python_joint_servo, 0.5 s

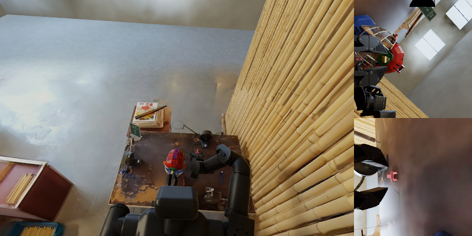R joints -105 -16 154 -101 21 38 38, 591 -157 55, 71 -13 -70, 20 98 1, 52. L joints 11 16 -58 -92 24 -59 36, 347 27 163, 99 -5 13, -13 -70 70, 31. Camera -99 -3 1261, 66 1 -75, 5 -100 2
right.servo_j([-1.825, -0.287, 2.691, -1.771, 0.372, 0.661, 0.667])
right.gripper.move(0.052)
left.servo_j([0.188, 0.285, -1.017, -1.597, 0.419, -1.032, 0.623])
left.gripper.move(0.031)

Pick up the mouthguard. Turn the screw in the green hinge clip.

right.servo_j([-1.808, -0.299, 2.678, -1.759, 0.402, 0.651, 0.686])
left.servo_j([0.164, 0.299, -1.045, -1.591, 0.416, -1.046, 0.657])
left.gripper.move(0.030)
